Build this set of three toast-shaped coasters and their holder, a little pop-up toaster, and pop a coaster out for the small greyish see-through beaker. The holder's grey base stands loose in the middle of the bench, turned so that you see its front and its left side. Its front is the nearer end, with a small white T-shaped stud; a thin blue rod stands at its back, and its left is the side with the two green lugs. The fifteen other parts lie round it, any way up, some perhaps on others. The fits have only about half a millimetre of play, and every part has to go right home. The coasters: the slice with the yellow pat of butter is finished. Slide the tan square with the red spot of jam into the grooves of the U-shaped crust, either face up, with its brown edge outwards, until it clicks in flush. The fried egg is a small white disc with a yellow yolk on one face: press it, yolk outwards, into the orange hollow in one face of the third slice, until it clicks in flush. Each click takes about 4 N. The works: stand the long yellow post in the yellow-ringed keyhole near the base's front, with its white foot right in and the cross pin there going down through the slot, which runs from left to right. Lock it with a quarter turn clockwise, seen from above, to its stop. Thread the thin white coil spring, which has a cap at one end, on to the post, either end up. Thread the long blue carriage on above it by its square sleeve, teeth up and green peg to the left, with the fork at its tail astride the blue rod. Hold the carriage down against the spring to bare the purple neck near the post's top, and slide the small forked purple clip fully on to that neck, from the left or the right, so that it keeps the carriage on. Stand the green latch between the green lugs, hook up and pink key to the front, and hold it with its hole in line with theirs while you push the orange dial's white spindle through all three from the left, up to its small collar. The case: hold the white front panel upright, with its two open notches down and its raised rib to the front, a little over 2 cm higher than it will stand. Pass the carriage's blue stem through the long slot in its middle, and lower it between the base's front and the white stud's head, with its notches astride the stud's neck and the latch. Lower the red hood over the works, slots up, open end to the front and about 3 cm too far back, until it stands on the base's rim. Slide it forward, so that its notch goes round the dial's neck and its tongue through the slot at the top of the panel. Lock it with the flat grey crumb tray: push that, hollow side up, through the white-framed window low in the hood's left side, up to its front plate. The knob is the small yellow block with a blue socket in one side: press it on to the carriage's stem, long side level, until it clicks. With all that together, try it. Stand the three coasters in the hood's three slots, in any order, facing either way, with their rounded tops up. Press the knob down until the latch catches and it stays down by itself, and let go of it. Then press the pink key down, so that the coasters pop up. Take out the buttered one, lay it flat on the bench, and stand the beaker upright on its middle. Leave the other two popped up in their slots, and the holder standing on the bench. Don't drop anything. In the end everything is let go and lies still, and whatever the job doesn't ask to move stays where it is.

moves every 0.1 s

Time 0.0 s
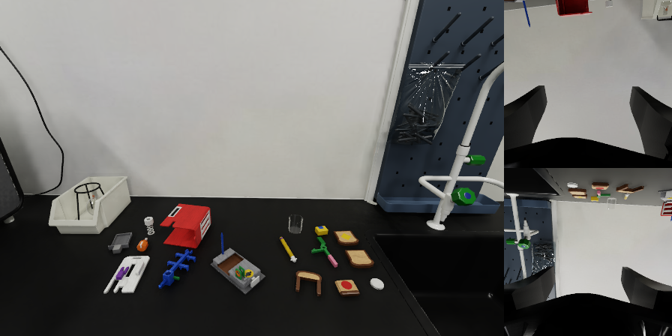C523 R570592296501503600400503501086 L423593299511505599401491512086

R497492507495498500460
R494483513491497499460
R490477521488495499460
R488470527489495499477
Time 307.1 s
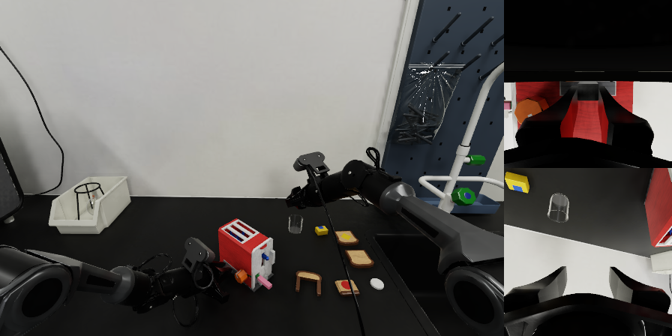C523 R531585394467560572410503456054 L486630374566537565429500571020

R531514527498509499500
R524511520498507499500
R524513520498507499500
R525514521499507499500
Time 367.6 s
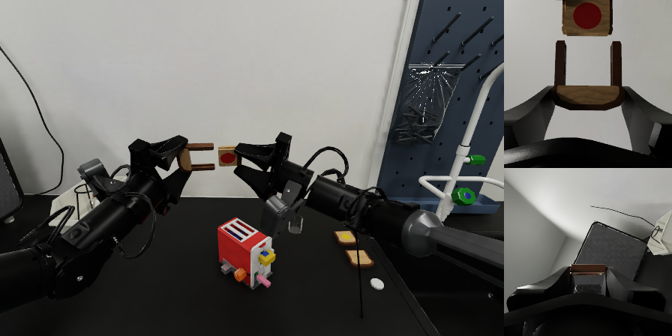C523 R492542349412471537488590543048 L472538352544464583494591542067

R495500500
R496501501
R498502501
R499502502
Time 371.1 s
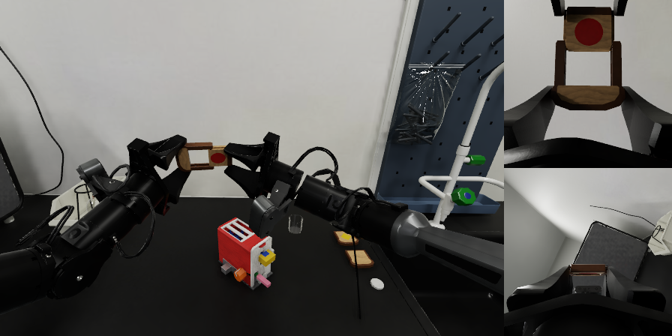C523 R488543349412471538489590542048 L471538353543464583495591542067

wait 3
R500500499
R498499499
R496499498500499500490
R495499499
R494499499
R493499498
R493500499
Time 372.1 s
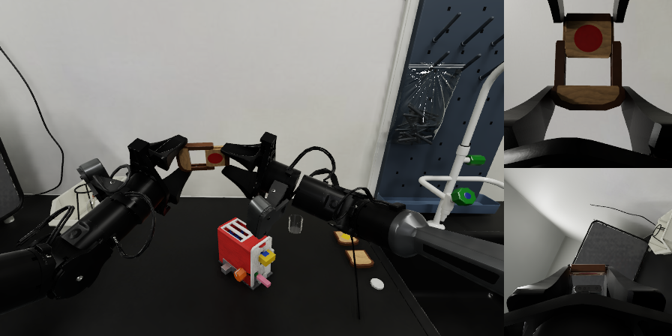C523 R487542348412472537489590543048 L472538352543464583495591542067

R492500499
R492499499
R492499499
R492499499
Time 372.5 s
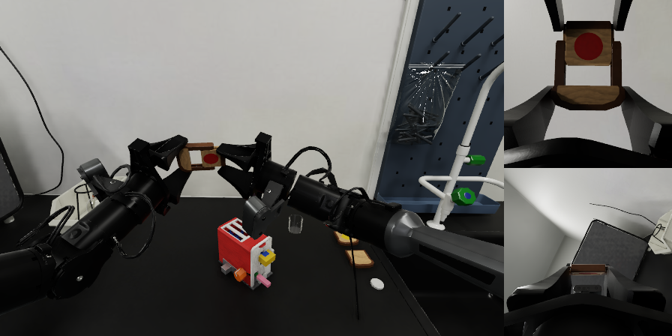C523 R485543348411472537490590543048 L472538352543464583495591542067

R492499499
R494499499
R496500500
R497499500
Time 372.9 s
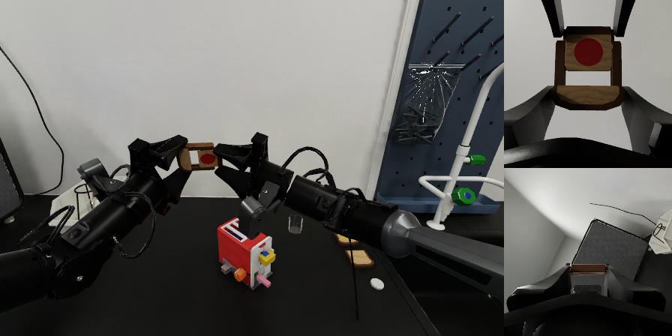C523 R484543348411472537490590543048 L472538352543464583495591542067

R498499500
R498499500
hold
hold
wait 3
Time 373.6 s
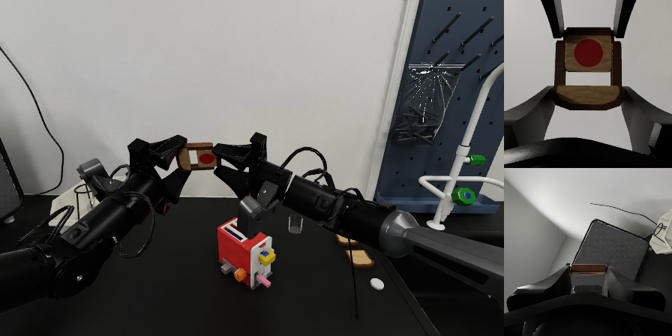C523 R483543348411472537489590543048 L471538353543464583495591542067

R500500499500499500514
R500500499500499500509
R500499499500499500507
hold
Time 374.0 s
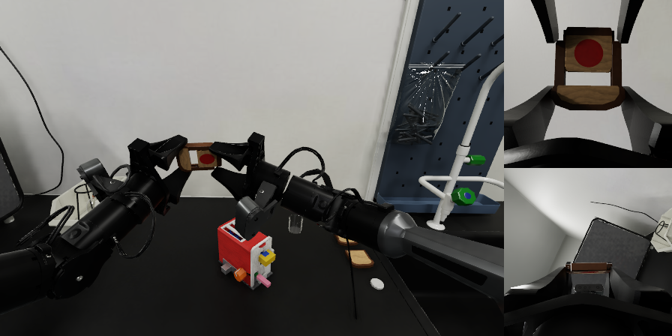C523 R482542347411472536488590542057 L472538352543464583495591542067

R502500501
R502500501
hold
hold
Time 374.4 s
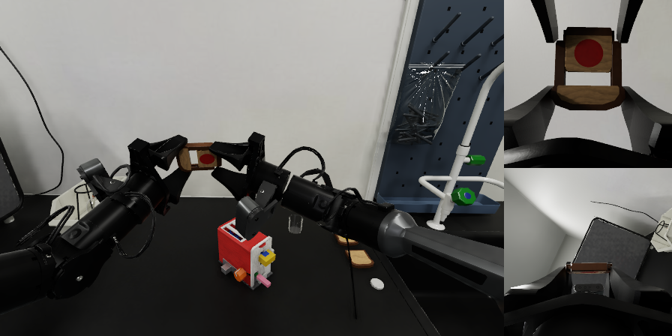C523 R482542347411472536488590542057 L472538352543464583495591542067

hold
hold
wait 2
R509501502
R516501503
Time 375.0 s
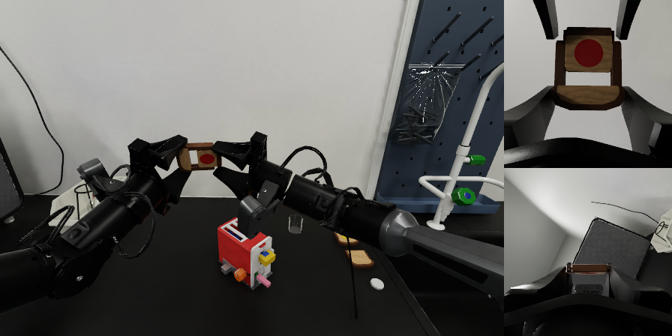C523 R484542348411471536488590543057 L472538352543464583495591542067

R515501503
R515502502
R514501501
R512500500
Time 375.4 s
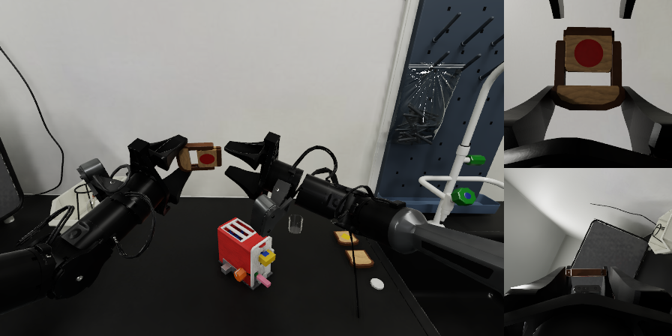C523 R489543350411472536488590542057 L472538352543464583495591542067

R508497501
R505496503
R504495502
R503495504
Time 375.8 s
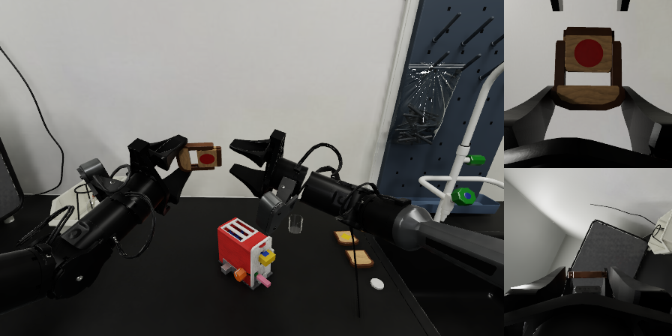C523 R490542351411472535488590542057 L472538352543464583495591542067

R503496506
R501498505499501500460
R499500503499501500460
R497501502499501500470
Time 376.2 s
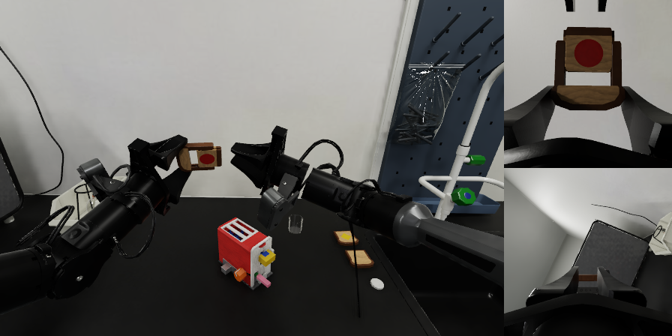C523 R491541351411471535488590543024 L472538352543464583495591542067

R497502502499501500489
R497502502
R498502502
R498502503
R498502503
R498502502
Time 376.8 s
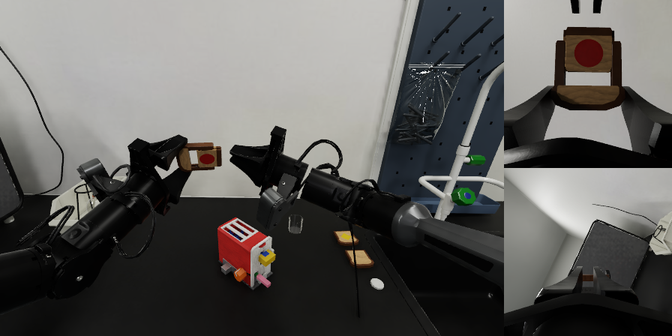C523 R490541351411471535488590543014 L472538352543464583495591542067

R499501502
R500501503
R501500502
hold
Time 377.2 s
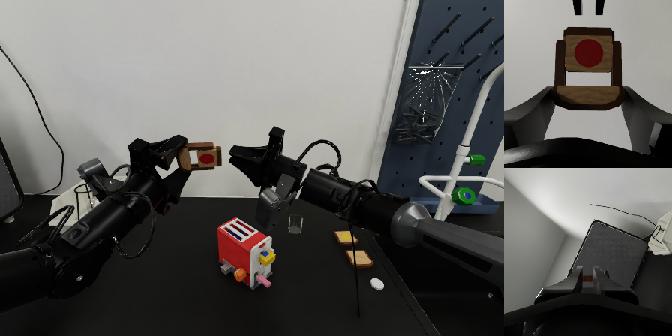C523 R490541352411472536489590542014 L472538352543464583495591542067

hold
hold
hold
R495500499
R490500499
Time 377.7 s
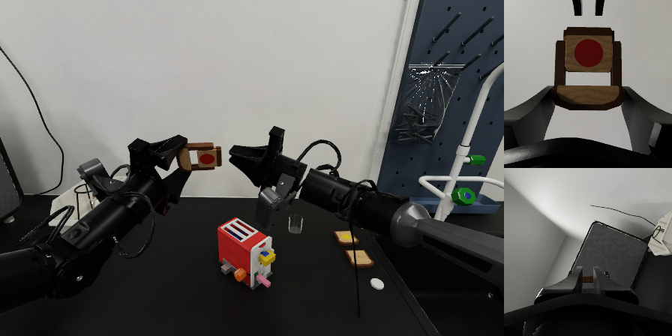C523 R490541352411472536489590542014 L472538352543464583495591542067

R490500499
R491499499
R492498498
R493498499
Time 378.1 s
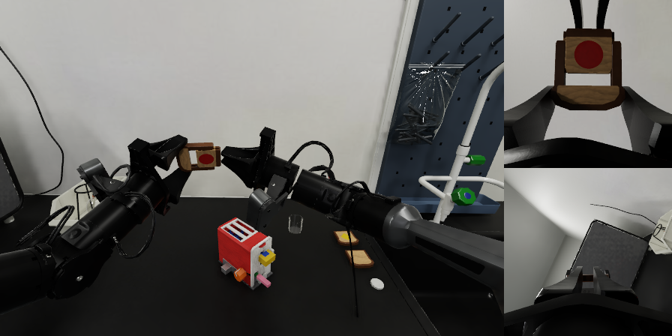C523 R486541351411472536489590541014 L472538352543464583495591542067

R493498499
R493498499
R493498498
R492498498
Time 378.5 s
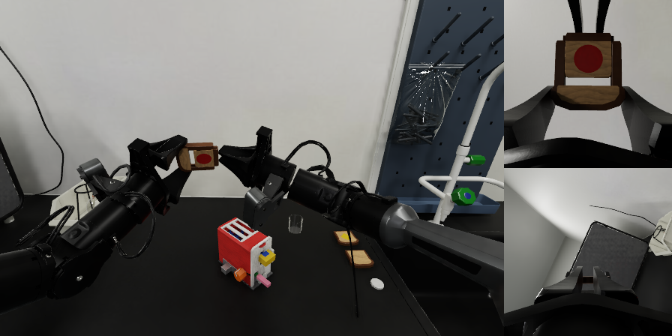C523 R485541352412472537489590541014 L471538353543464583494591542067

R490499496
R489498495
R488498494
R487498493 L502500499
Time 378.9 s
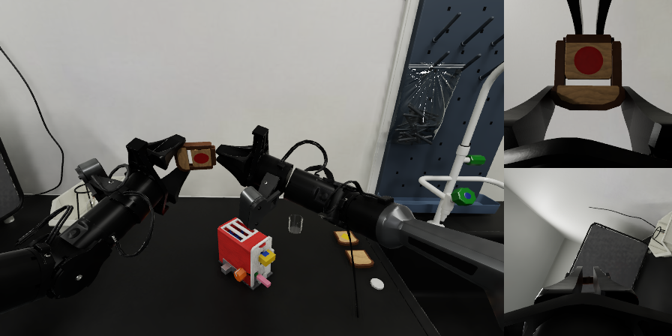C523 R484541352412472539489590541014 L471538353542464583495591542067

R487498492 L502500499
R486499492501497500500 L502500498
R490499493
R491499493502498499500 L502500499
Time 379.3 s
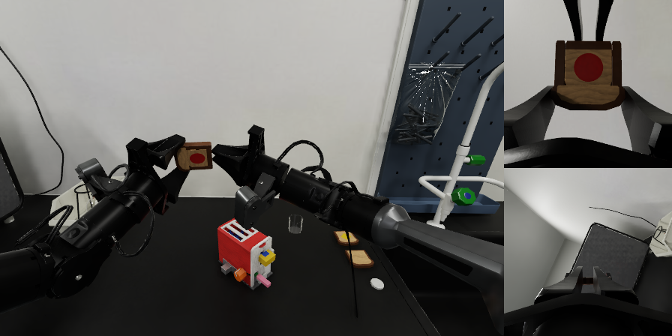C523 R482541352412472539489591541014 L470538353542464583495591542067

R491499493502498499500 L502500499
R491499493502497499500 L502500499
R491499492502497499500 L502500499
R491499492502497499500 L502500499
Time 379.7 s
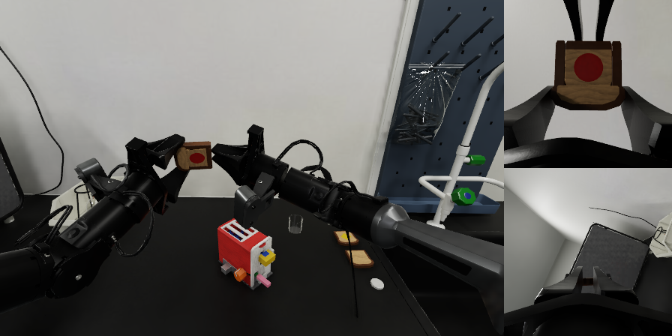C523 R482540352412471539489590541014 L470538353542464583495591542067

R492500492502497499500 L502501499
R493500492501497499500 L502501499
R493501492501497499500 L503501499
R493500493501497499500 L503501499
R500501495501498499500 L503502499
R507502497 L502501499
R515503498 L503502500
R523503500 L502502500
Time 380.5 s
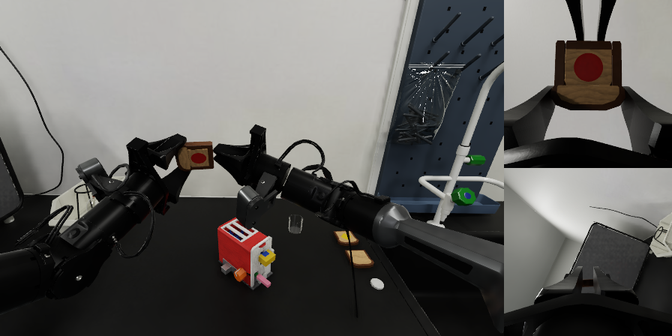C523 R484541352412472538489590542013 L472538352544464582495590542067

R533505503500500499500
R542504506499502499500 L494501503
R536500504 L492501505
R536503507497505500540 L492501505
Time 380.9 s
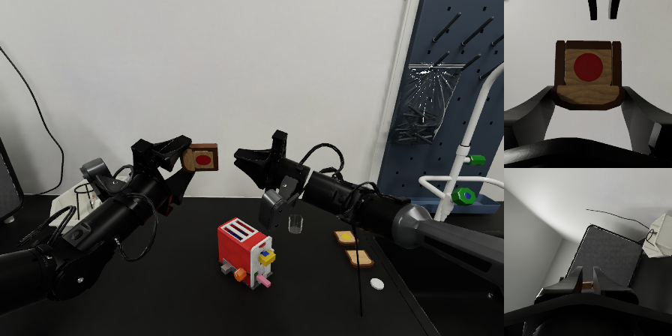C523 R492544354412473539491591541013 L474538351546464581494590543067

R537508509494508500540 L493500504
R539511511493509501540 L495500503
R535510512490511502533 L502486504503500497490
R530509512487513504520 L508472505507502496490
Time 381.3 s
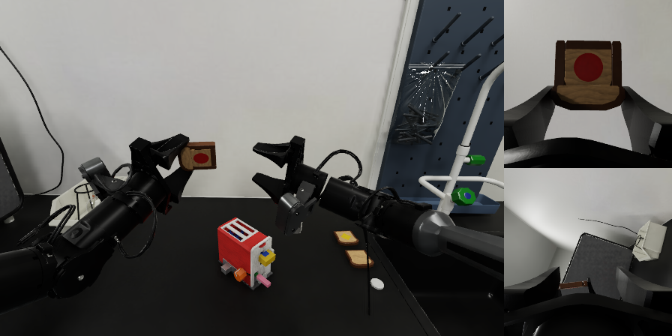C523 R502548357416477549495594534075 L473537353544463582495590543067

R523505509488511505507 L509470504507502497490
R525505510486512506500 L512472508507501500490
R526507510484513507500 L517477513506499503490
R529510511482515508500 L518486514504496509490
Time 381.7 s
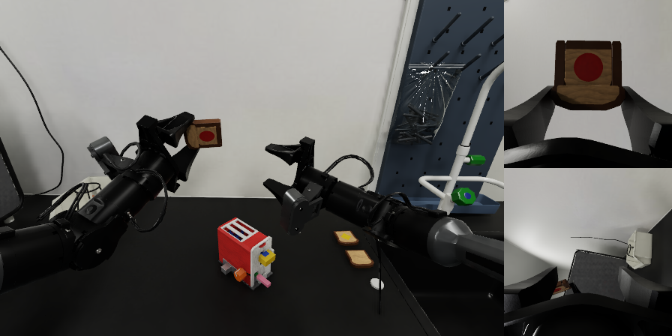C523 R507550359423481561494597522078 L475528356543456579497587550067

R530511512482516508500 L517494512501493514490
R530513512482516508500 L513499510500492516490
R530513511482515508500 L512500509499492517490
R530514511483515509500 L512502510499493518490
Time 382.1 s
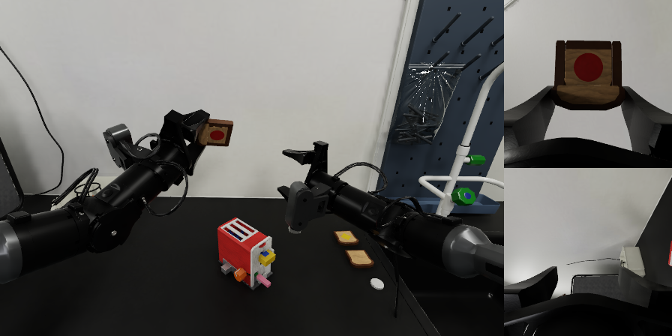C523 R517555364440491579487599501078 L479529361543464583477584548067

R530514511483515509500 L512502510499493518490
R530515511484515509500 L512503510499494519490
R530515510484514509500 L513504509499495519490
R530515510485514509500 L513504509499496519490
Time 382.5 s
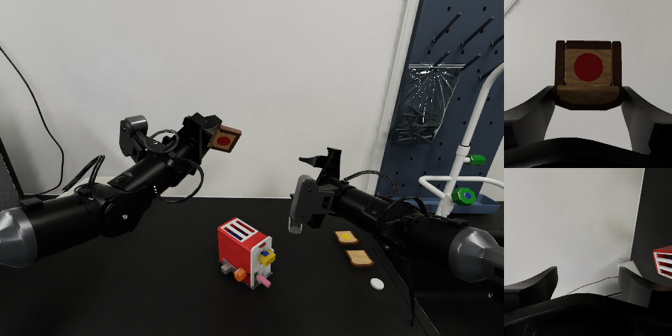C523 R525561368456503590476596485078 L482532366544476587457579544067

R530515510485514509500 L513504509500496519490
R530514510486514509500 L512505509500497519490
R530512511487514510500 L512505508500498519490
R530510512488514510500 L512505508500499519490
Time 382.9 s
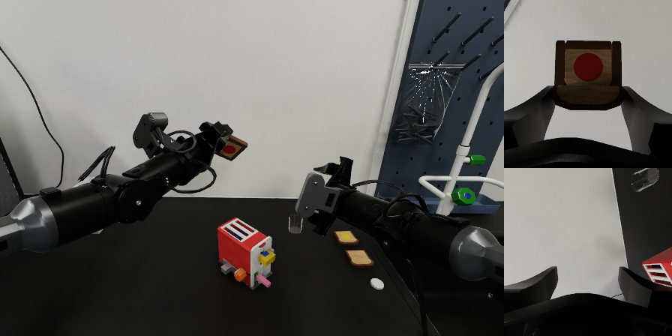C523 R532567370469516594464589473078 L485537370544486589442571540067

R531511514488515510500 L512505507500500519490
R531514516487515509500 L511505508500501519490
R531516516487515509500 L510505508500501519490
R532516516488515509500 L509506508500502519490
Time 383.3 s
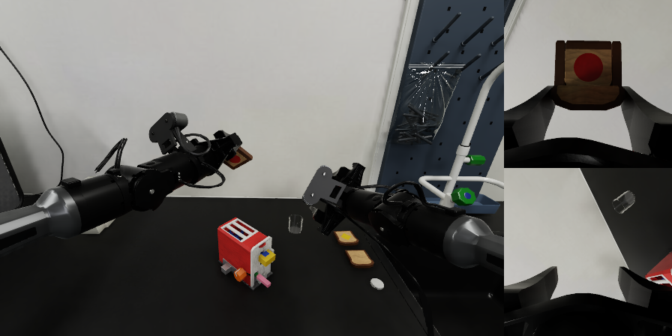C523 R541572374483531594448578465078 L488543375546499589429560538067

R532516516488515509500 L508506508500503520490
R532515516489515509500 L507506507501504520490
R532515516489515508500 L507505507501505520490
R532515516489515509500 L507505506501506518490
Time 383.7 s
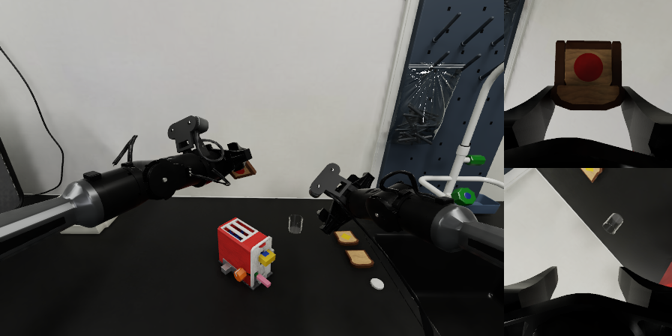C523 R549581378495548588430561463078 L493551379550514586418541541067

R533515516490515508500 L506505507501506517490
R534515515490515509500 L505505507501507517490
R534515515490515509500 L505505506501507516490
R534514515490515509500 L505505505501508516490
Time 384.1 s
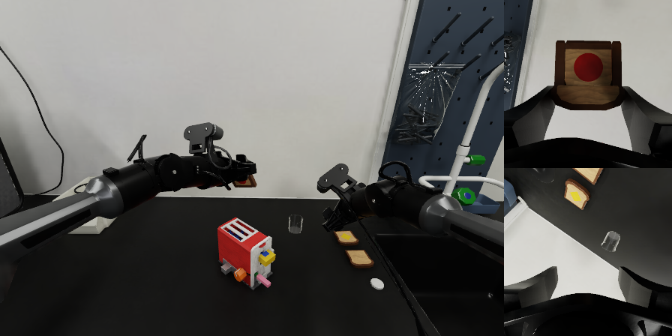C523 R556588382501561579417544467078 L495560383553526581415525547067

R534514514490515509500 L504504504501509516490
R534515513490515509500 L504504503501510515490
R535515512490515509500 L504503502501511514490
R535515512489515509500 L504503501502512513490
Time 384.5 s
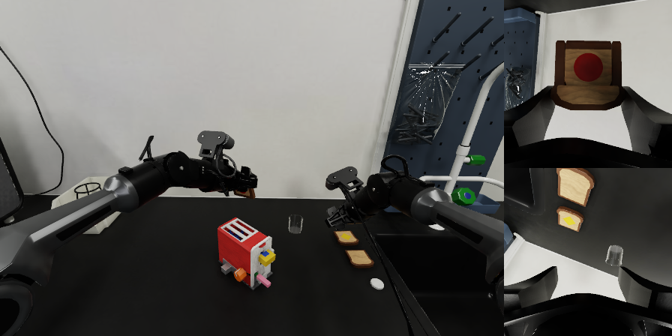C523 R562596386503574568407526475078 L497568387556537574418510556067

R535516511489515509500 L504503500502512513490
R534516510489515510500 L504504500502513512490
R533517509489515510500 L505504499502513511490
R535522509490514508500 L505509499500510508490
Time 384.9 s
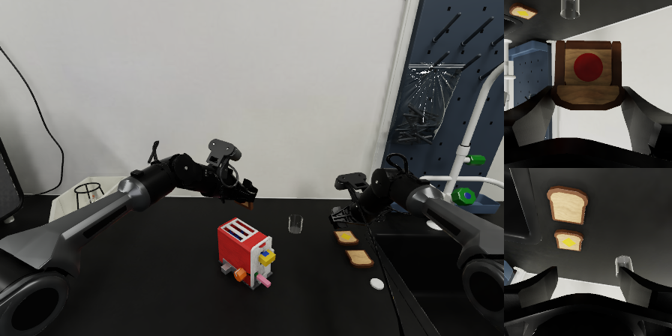C523 R568604389500583555401508487078 L498578390559547566426499567067

R535525508491512506500 L505512499498507505490
R533520506493509502500 L505507497497504502490
R529517503495506499500 L504500495498503500490
R525513502497504497500 L503493493499502499490
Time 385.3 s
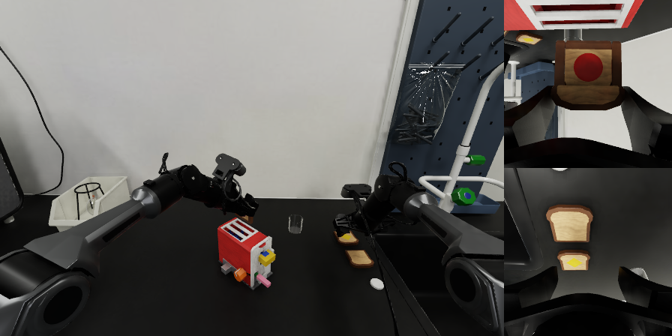C523 R572614391497589546400500495078 L499589391558553562428498570067

R523510501499503496500 L503487492499502498490
R522507501499503496500 L503486491
R521504501500503496500 L503485491
R521501502500503496500 L502484491500501498490
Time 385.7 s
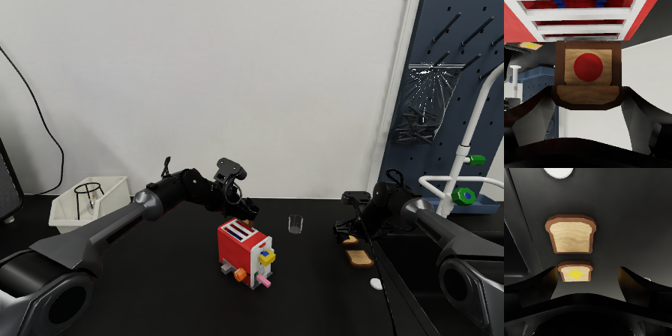C523 R573620392497590543400499495078 L499592391558555560429498570067

R521499501501503495500 L502484492
R521498501501503495500 L502483492500501498490
R521498501501503495500 L503484492
R522500501501502495500 L503485492
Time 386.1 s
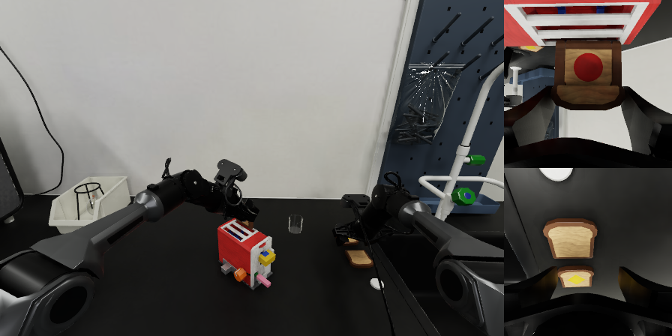C523 R574623392497591541400498496078 L499592391558555560429499570067

R522496501501502495500 L503485492
R521492501502502495500 L502484492
R520489501503502495500 L502484492
R519489500502502495500 L502484492
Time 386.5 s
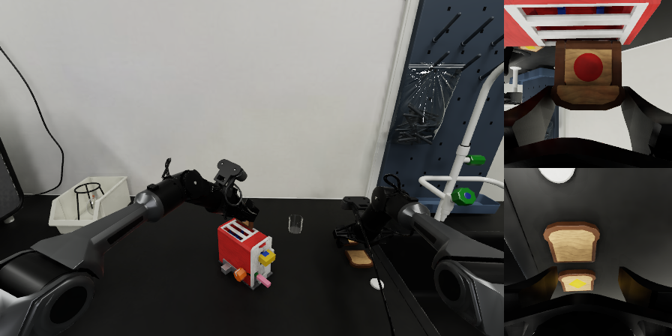C523 R574624392497591541400498497078 L499593391558555560429499570067

R520489500502502495500 L502485492
R519489500502502495500 L502484492
R517489500502501495500 L502485493
R512490500502501496500 L502486494
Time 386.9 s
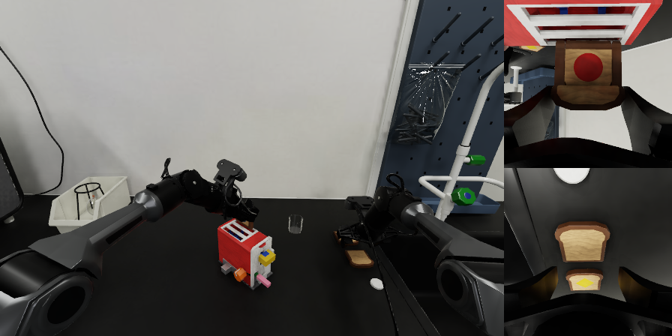C523 R578624392500591541400501498078 L499592390558555560429499570067

R506491500 L501487495
R502494500 L500491497
L500497498
L501500499
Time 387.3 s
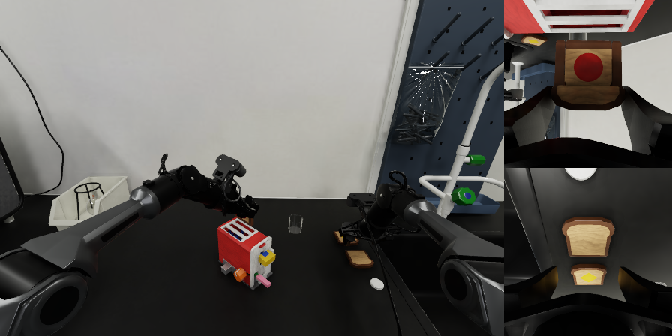C523 R579621392502591542400503498078 L499589389559554560429499571067

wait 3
L500503502498500500490
L501505502497499501490
L501504502
L500505502
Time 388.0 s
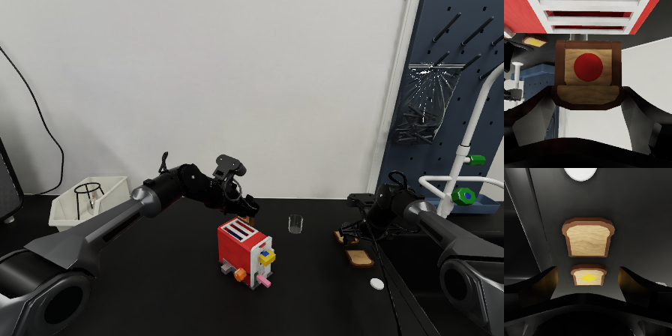C523 R579622392502591542400503498078 L499589389559555559429502570067

L501504502
L501503502
L501503502
L501503502
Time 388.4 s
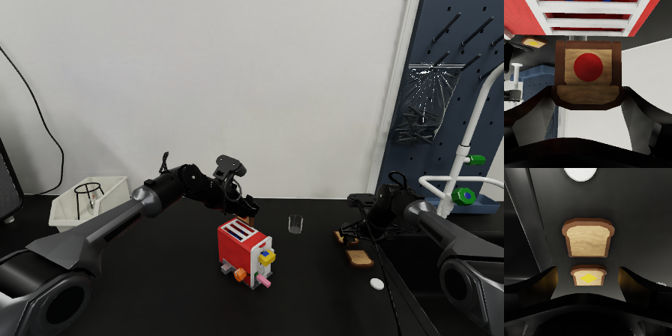C523 R579622392502591542400503498078 L499590390558556559428502570067

L501502501
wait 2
L501502500
L501505500
L500504500
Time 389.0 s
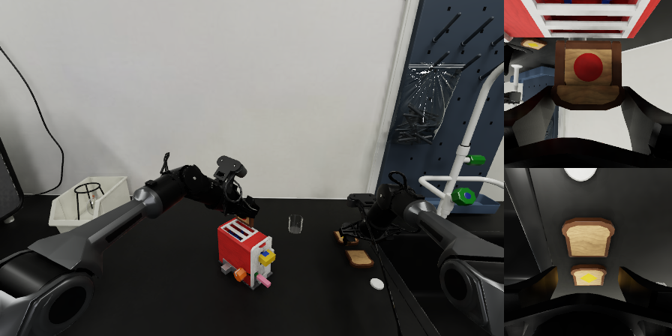C523 R579622392502591542400503498078 L499590390558556559428501570067

L500504500
L500503500
L500502501
hold
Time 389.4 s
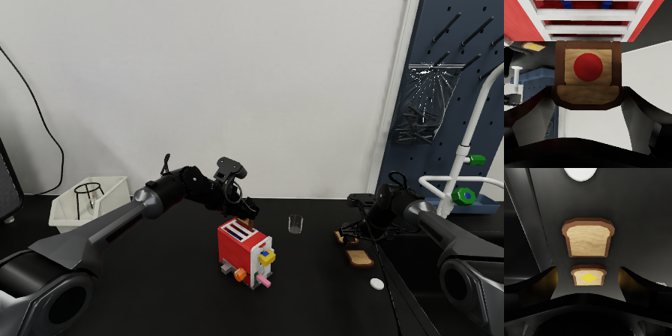C523 R579622392502591542400503498078 L499591390558557559429501570067

hold
hold
hold
hold
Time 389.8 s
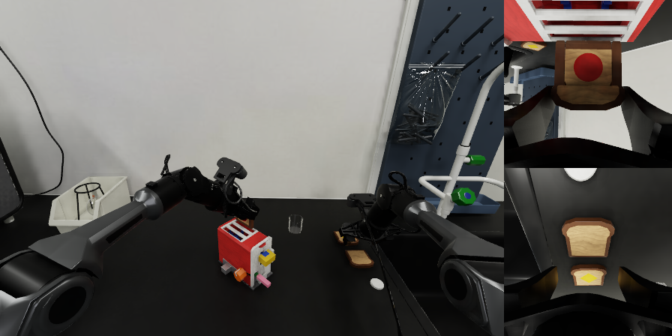C523 R579622392502591542400503498078 L499591390558556559429501570067

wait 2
L500501500
L500502500
L500503500
L501504500
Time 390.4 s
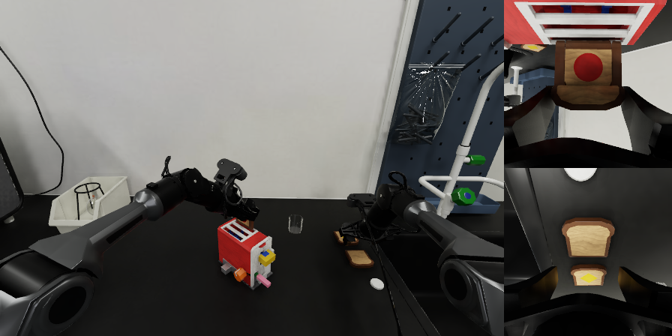C523 R579622392502591542400503498078 L499592390558556559428501570067

L501503500
L501503500
L501503500
L500504500
